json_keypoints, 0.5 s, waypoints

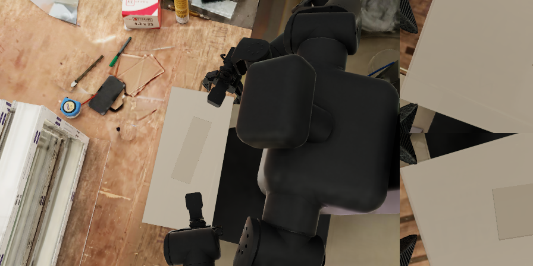R 194 -228 -11, 6 13 -99, 97 -23 3, 95. L 161 252 -13, 5 -4 -100, -92 -38 -3, 95. Camera 164 205 1202, 6 -23 -97, -97 -25 0
{"right": {"points": [186.6, -243.1, 107.8, 138.0, -214.4, -12.6, 249.5, -240.7, -9.3]}, "left": {"points": [155.0, 257.8, 106.9, 108.3, 230.4, -14.6, 214.1, 274.6, -11.0]}}

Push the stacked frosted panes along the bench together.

{"right": {"points": [207.6, -241.2, 109.9, 162.4, -211.0, -11.5, 272.5, -242.0, -6.1]}, "left": {"points": [200.7, 260.8, 108.8, 155.2, 235.3, -13.5, 262.6, 275.1, -8.1]}}
